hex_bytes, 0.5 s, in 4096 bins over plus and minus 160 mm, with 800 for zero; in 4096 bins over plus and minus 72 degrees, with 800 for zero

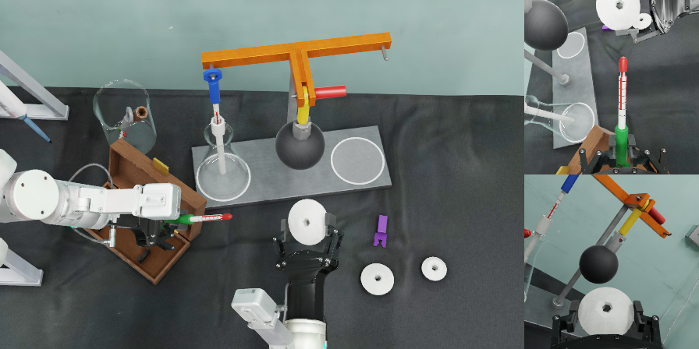R 65 951 394, 5 -11 99, 82 -56 -11, 65. L -125 976 417, 67 72 19, -4 29 -96, 14. Camera 1126, 0 89 45, 100 0 0

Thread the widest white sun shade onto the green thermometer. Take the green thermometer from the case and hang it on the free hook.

C41A7C87E6B1AAE4473A2D5696981F717A6A57AFFF
